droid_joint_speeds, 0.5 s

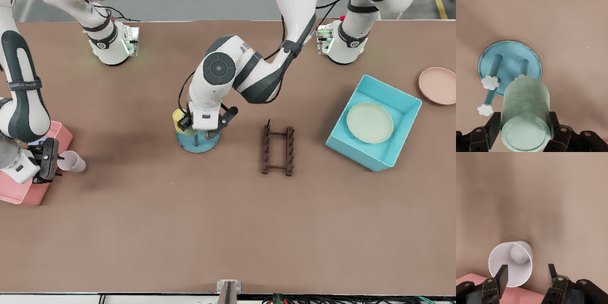R joints 7 23 -16 -108 11 123 -102, 593 -588 131, -12 5 -99, 99 -1 -12, 52. L joints -60 42 15 -67 -31 113 -87, 459 -114 234, -14 -31 -94, 77 -63 9, 60. Camera 866 22 1032, -34 -2 -94, -1 100 -2

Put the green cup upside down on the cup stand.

[0.00, 0.01, 0.00, 0.00, 0.00, 0.01, -0.01, 0.40, 0.00, 0.02, 0.00, 0.03, 0.01, -0.03, -0.01, 0.77]
